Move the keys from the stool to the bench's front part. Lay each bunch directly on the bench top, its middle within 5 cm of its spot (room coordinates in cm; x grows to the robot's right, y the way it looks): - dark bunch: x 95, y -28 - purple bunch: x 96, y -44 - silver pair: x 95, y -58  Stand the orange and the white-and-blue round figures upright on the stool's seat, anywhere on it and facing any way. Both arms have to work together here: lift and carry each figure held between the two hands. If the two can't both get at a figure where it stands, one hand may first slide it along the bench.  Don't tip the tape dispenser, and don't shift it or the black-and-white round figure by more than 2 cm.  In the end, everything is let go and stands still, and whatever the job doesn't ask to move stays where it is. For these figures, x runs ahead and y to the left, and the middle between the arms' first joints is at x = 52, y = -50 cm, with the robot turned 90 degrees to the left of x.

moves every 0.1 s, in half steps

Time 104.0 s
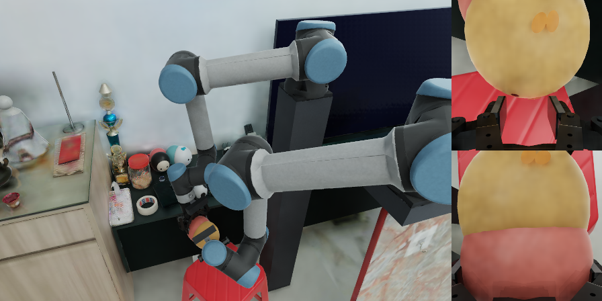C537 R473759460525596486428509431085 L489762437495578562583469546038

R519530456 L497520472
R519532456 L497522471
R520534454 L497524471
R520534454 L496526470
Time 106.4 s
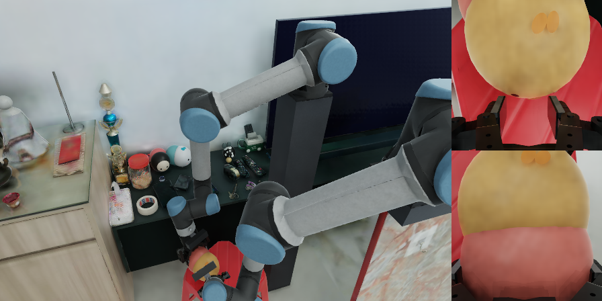C537 R473785441525596486428509431085 L489788418495578562583469546038

R518538488 L495528502
R519534491 L494524504
R519530491 L495520507
R518524493 L495514507
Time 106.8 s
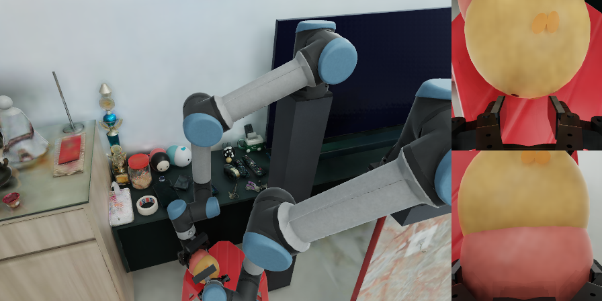C537 R473789441526596486428509431085 L489792417495578562583469546038

R520518494 L494508508
R516512494 L500506504
R511508496 L504506502
R508504497 L510506498
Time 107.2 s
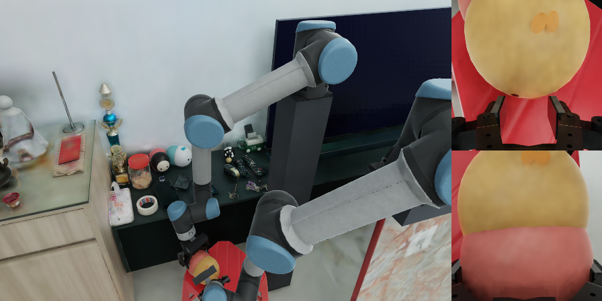C537 R473790440526596486428509431085 L489793417495578562584469545038

R504502500 L514508493
R502500501 L520506485
R500496504 L526506474
R498494506 L527506473
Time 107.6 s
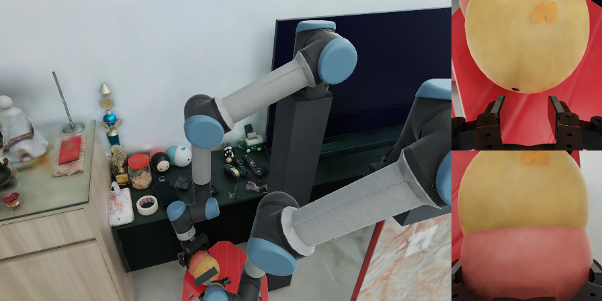C537 R473790441527595486428510431085 L491794416495578563584470545038

R498470506 L532480466
R497444503 L534452462
R497414501 L526412470
R496392500 L518380479
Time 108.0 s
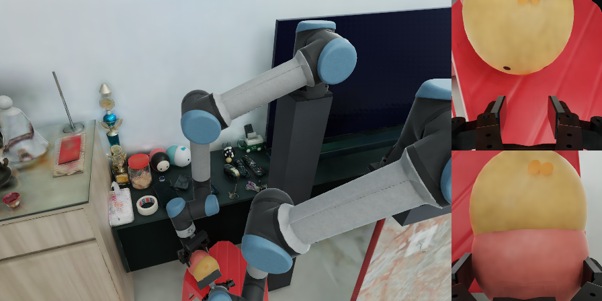C537 R474785441527595485429510431085 L494789412495578562584469545038

R496376500 L512356488
R496368500 L507344494
R496396500 L505376498
R496428500 L504414500
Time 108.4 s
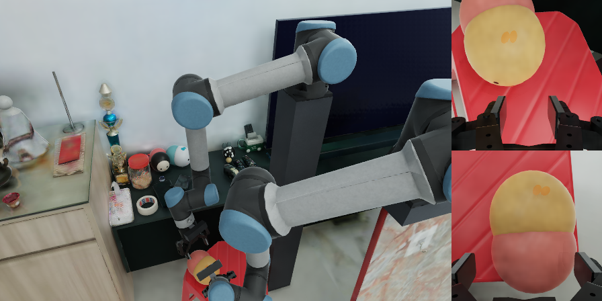C537 R474771441527595485429510431085 L495773411495578563584469545038

R494456499 L504450500
R494476499 L504474500
R494486499 L503488499
R494492499 L502494501
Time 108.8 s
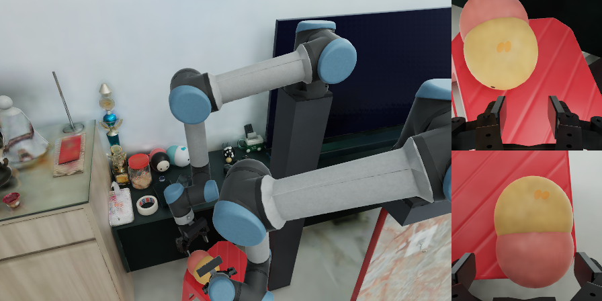C537 R474768441527595485429510431085 L495768410495578563584469545038

R496494500
R496498500
hold
hold
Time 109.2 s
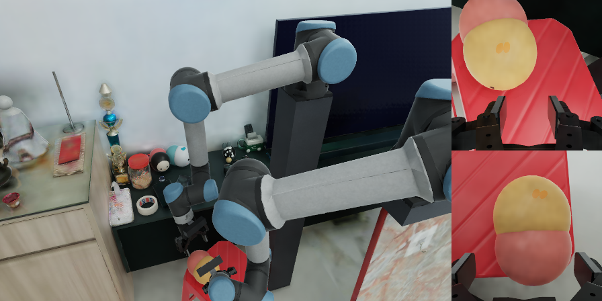C537 R473767441527595485429510431085 L495768411495578563584469545038

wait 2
R494500504
R473496521496498505500
R443490547491498511500
R404482581486496522500
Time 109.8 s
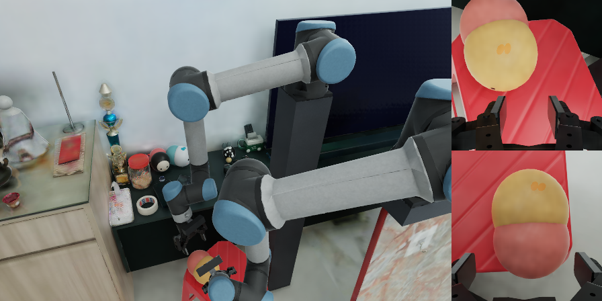C537 R470767444525595484429507430085 L495768411495578563584469545038

R367472621483494534500 L503502499
R339462666481492544500 L503502499
R321452712483490554500 L504502500
R358458676489492545500 L504502500
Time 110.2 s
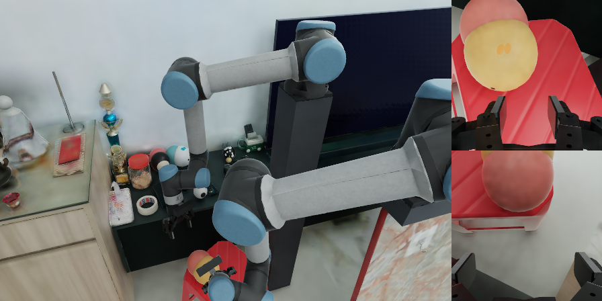C537 R452763461510597477431490428085 L495768411495578563584469545038

R358450713493490551500
R363440750501490557500
R395450707502492545500
R397440752510490552500
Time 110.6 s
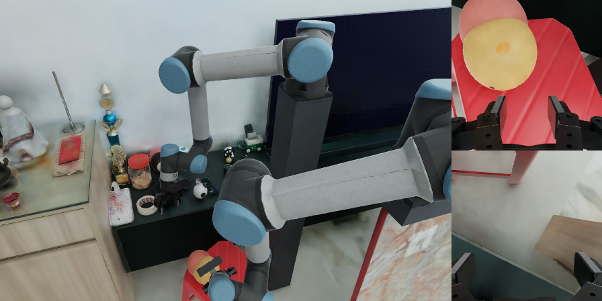C537 R435757487490596476438475426085 L495768411495578563584469545038

R431454690509492539500
R434442737516490544500
R444428781524488550500
R460440733522492540500
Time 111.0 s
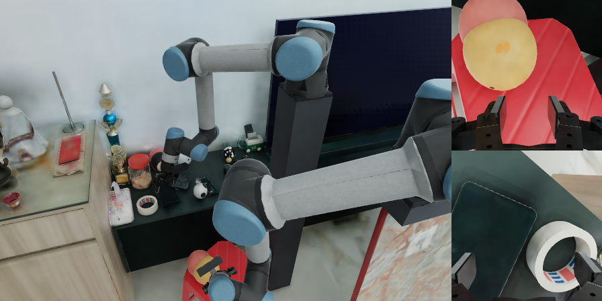C537 R426750516473594480446468422085 L495768411495578563584469545038

R475430768529490543500
R488448698524494530500
R504438728530492532500
R519432748536492533500
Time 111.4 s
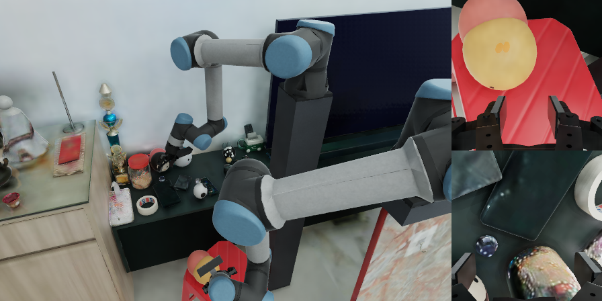C537 R424743544459591490454469417085 L495768411495578563584469545038

R521444699530494526500
R532440708535494526500
R540442694534496521500
R543446678533496519500
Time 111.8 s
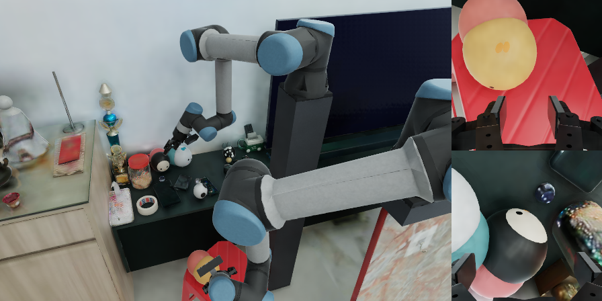C537 R427736569449586501459477412085 L495768411495578563584469545038

R538456643527496514500
R529470595518498508500
R519480556511498505500
R510490528506500502500
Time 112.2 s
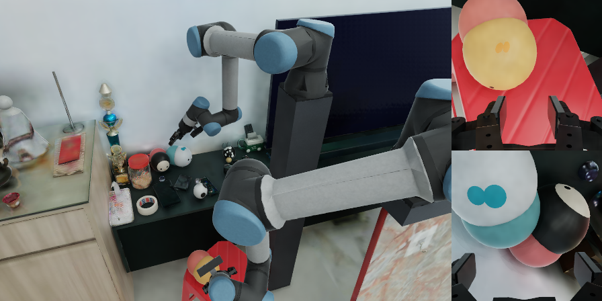C537 R431731583445583508461483409085 L495768411495578563584469545038

R505494513
R502496505
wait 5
L492500514
L475496552496502500500
